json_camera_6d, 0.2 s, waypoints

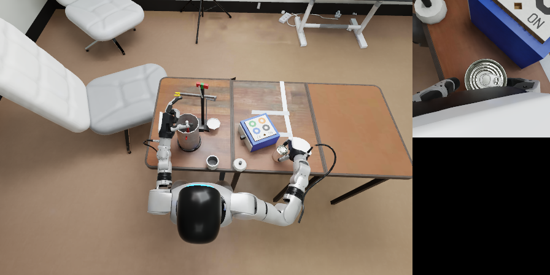R 368 75 1101, -46 25 85, 40 -80 45, 63, tips -20 96 174, -20 173 178, -20 111 95, -39 113 88, -57 125 83. L -90 -110 964, 88 -38 -28, -38 -92 5, 104, tips 4 71 174, 4 198 174, 13 112 98, 34 115 95, 53 125 92. Camera 1067, 0 -49 -87
{"right": {"position": [0.368, 0.075, 1.101], "rotation": [-0.795, -0.544, -0.267, 0.398, -0.801, 0.447], "gripper": 0.063, "thumb": [-0.020, 0.096, 0.174], "index": [-0.020, 0.173, 0.178], "middle": [-0.020, 0.111, 0.095], "ring": [-0.039, 0.113, 0.088], "little": [-0.057, 0.125, 0.083]}, "left": {"position": [-0.090, -0.110, 0.964], "rotation": [0.277, -0.064, 0.959, -0.378, -0.924, 0.048], "gripper": 0.104, "thumb": [0.004, 0.071, 0.174], "index": [0.004, 0.198, 0.174], "middle": [0.013, 0.112, 0.098], "ring": [0.034, 0.115, 0.095], "little": [0.053, 0.125, 0.092]}}

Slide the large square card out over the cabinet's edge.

{"right": {"position": [0.380, 0.062, 1.076], "rotation": [-0.800, -0.531, -0.279, 0.396, -0.817, 0.419], "gripper": 0.073, "thumb": [-0.020, 0.096, 0.174], "index": [-0.020, 0.173, 0.178], "middle": [-0.020, 0.111, 0.095], "ring": [-0.039, 0.113, 0.088], "little": [-0.057, 0.125, 0.083]}, "left": {"position": [-0.090, -0.110, 0.964], "rotation": [0.277, -0.063, 0.959, -0.379, -0.924, 0.048], "gripper": 0.104, "thumb": [0.004, 0.071, 0.174], "index": [0.004, 0.198, 0.174], "middle": [0.013, 0.112, 0.098], "ring": [0.034, 0.115, 0.095], "little": [0.053, 0.125, 0.092]}}
